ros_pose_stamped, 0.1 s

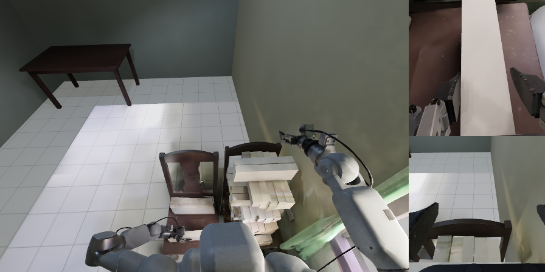R 498 -350 889, 90 0 -44, 0 -100 -1, 100. L 276 167 88, 4 -71 -71, -100 -5 -1, 51. Camera -47 55 1485, 67 -1 -74, -4 -100 -2
right_pose: {position: {x: 0.4983, y: -0.3497, z: 0.8893}, orientation: {x: -0.848, y: 0.003, z: -0.530, w: 0.002}}
right_gripper: {position: 0.1004}
left_pose: {position: {x: 0.2760, y: 0.1670, z: 0.0881}, orientation: {x: 0.669, y: -0.636, z: 0.281, w: 0.261}}
left_gripper: {position: 0.0508}

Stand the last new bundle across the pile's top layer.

right_pose: {position: {x: 0.4983, y: -0.3500, z: 0.8893}, orientation: {x: -0.848, y: 0.003, z: -0.530, w: 0.002}}
left_pose: {position: {x: 0.2794, y: 0.1672, z: 0.0881}, orientation: {x: 0.670, y: -0.636, z: 0.280, w: 0.260}}
left_gripper: {position: 0.0517}
